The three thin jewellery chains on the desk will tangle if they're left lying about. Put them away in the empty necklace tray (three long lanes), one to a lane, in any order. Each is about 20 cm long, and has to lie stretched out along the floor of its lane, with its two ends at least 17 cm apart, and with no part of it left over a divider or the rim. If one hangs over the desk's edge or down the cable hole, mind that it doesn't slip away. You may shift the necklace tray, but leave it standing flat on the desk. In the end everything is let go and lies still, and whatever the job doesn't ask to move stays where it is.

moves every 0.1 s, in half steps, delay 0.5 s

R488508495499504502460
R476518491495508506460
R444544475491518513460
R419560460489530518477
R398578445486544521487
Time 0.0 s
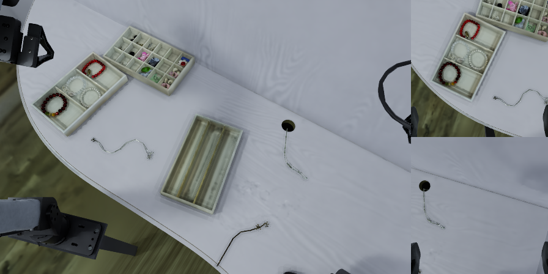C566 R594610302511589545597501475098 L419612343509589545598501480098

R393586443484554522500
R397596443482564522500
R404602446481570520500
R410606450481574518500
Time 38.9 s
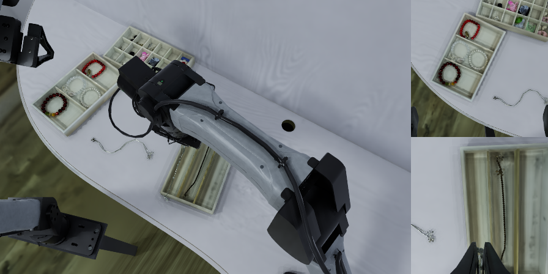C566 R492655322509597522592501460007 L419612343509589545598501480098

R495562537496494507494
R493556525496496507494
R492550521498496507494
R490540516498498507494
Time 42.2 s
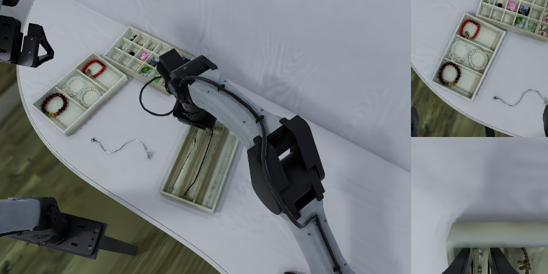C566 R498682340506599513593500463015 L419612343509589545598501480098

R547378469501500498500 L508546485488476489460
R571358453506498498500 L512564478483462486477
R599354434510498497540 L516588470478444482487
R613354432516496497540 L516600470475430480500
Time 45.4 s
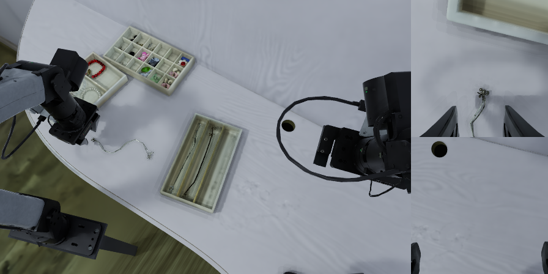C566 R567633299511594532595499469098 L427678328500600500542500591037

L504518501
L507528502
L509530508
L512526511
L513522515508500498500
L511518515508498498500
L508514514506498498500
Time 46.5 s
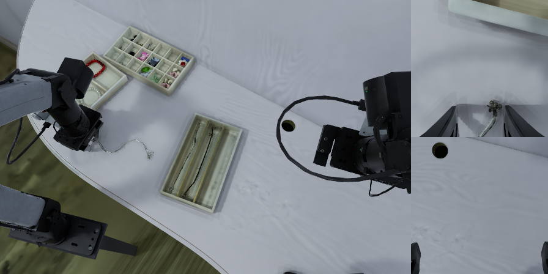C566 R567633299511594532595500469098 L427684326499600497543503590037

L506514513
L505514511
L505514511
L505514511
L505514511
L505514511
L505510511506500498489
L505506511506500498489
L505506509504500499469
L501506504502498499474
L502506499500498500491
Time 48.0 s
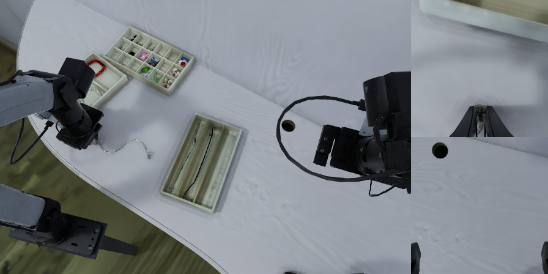C566 R567633299511594532595500469098 L428685328500600500542500591010

L511422474502520499491
L523380472508538498491
L541348469512554498491
L550338458512564498491
L558352430509568502491
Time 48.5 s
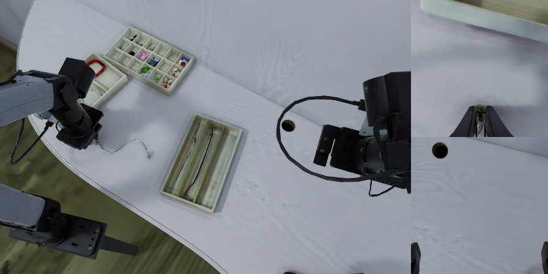C566 R567633299511594532595500469098 L428685327500600499542501591010

L561368412506568505491
L570394399506566505491
L577412395508562506491
L588440392510560505491
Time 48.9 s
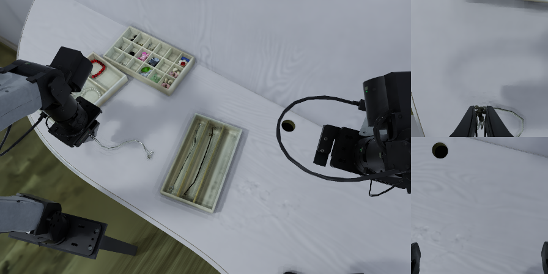C566 R567633299511594532595500469098 L433668324501600505557495582010

L600456394514554504491
L611470406516550504491
L623478417518548503491
L633484430519546501491
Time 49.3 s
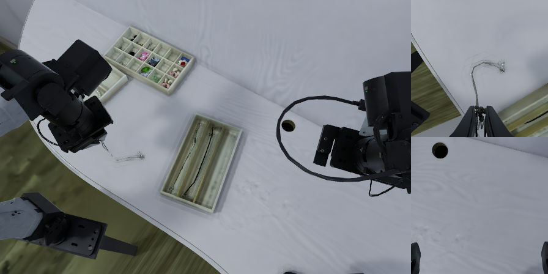C566 R567633299511594532595500469098 L447649312504599509585492553010

L640484437520546498491
L635482451519544494491
L630482460517542493491
L610482483515538493491
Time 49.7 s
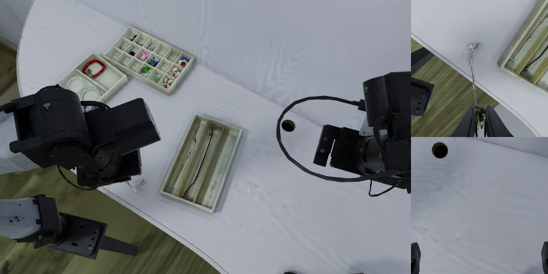C566 R567633299511594532595500469098 L464644292503599512599495515010

L597482502513536494491
L575484525511532497491
L560486540511530497491
L542486542509522495491
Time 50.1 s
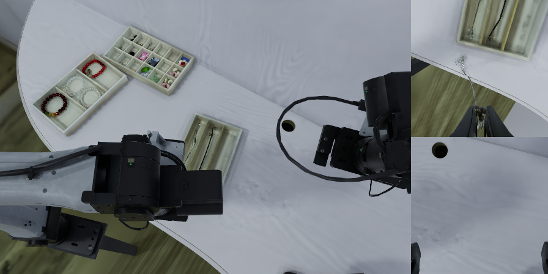C566 R567633299511594532595499469098 L485644280502598518599500487010

L529486541506514494491
L523484527504510493491
L522484516503508491491
L522484510503506491491
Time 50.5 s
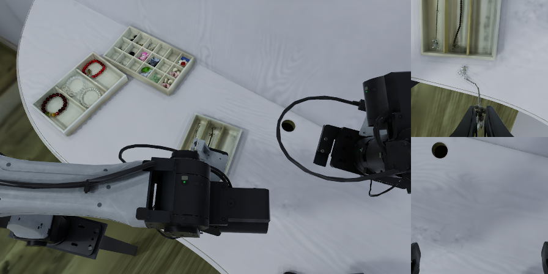C566 R567633299511594532595499469098 L498644279504597522596502471010

L521484508503504491491
L519484509503502491491
L519484509503502491491
L515486508502502493491
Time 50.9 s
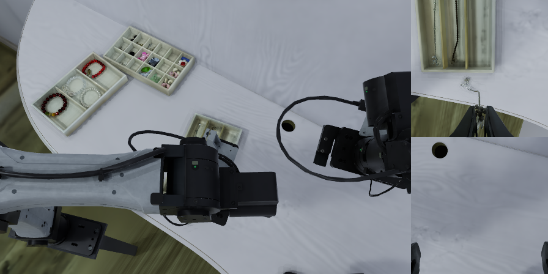C566 R567633299511594532595499469098 L500645283504597523594504465010

L510492505
L505496503
hold
hold
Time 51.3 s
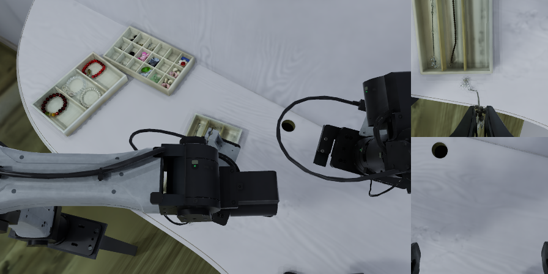C566 R567633299511594532595499469098 L501644283506597524593503464010

hold
hold
hold
hold
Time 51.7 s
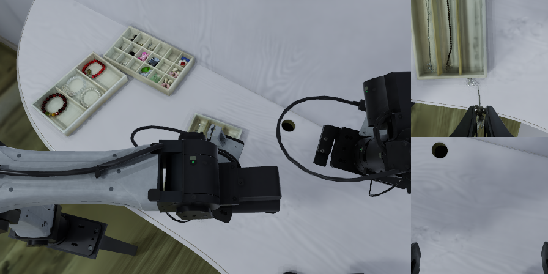C566 R567633299511594532595499469098 L503643284509597524593501463010

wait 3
L499504511
L499506519
L500516548498500501491
L498526570496500501491
L509544591492500502491
L519558599491504505491
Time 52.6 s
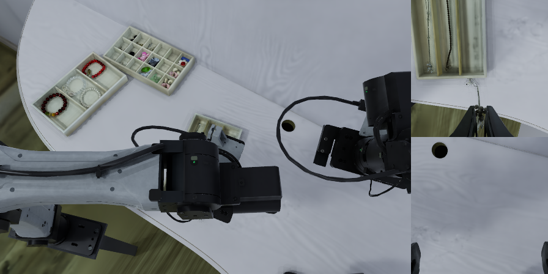C566 R567633299511594532595499469098 L503643284509597524593501463010

L537570595489508503491
L549572592488510502491
L556566588489510497491
L557564585490510495491
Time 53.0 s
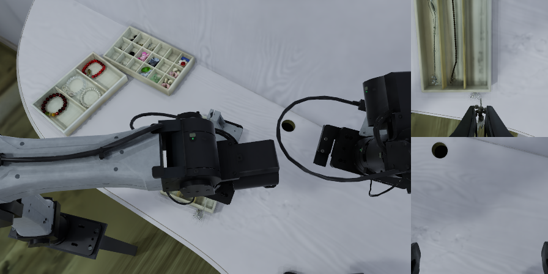C566 R567633299511594532595499469098 L503643294509596525594500466010

L548566575490508495491
L543570564490508495491
L536568550492508494491
L534566542492506494491
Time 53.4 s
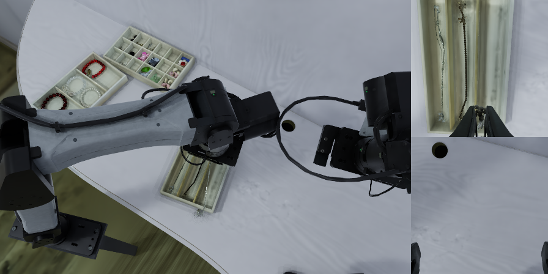C566 R567633299511594532595499469098 L506655312502598521595505468010

L530560529494506494491
L525556522496504493491
L521548513496504493491
L516542506496504493491
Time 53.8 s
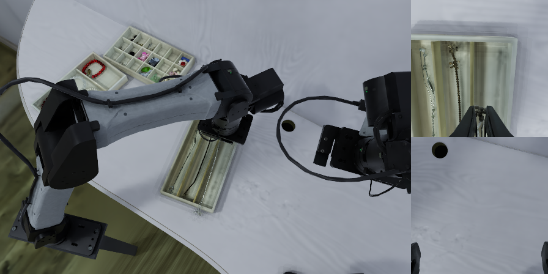C566 R567633299511594532595499469098 L512667325502598518594505467010

L508538500494502495491
L503534495495502497491
L500526494494502500491
L500522492494502500491
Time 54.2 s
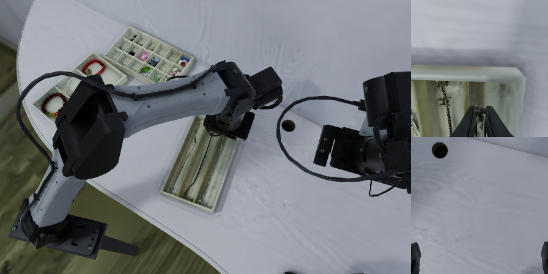C566 R567633299511594532595499469098 L515676331502599516594504466010

L500518492494500500491
L500516492494500500491
L500514492493500498491
L500514492493500498491
